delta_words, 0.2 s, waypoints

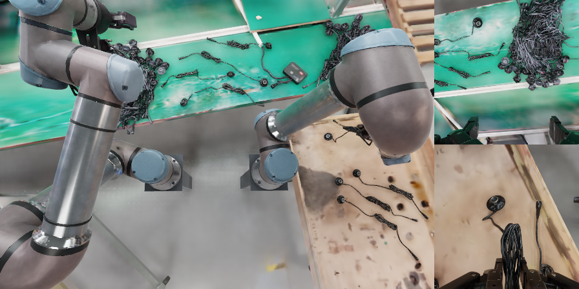R 673 989 300, 0 100 0, 34 0 94, 23. L -289 543 480, 1 85 53, -100 2 -1, 88. Camera 986, 0 97 23, 100 0 0

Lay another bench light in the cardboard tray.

R right 58 down 66 near 21 tipaway 0 close 23
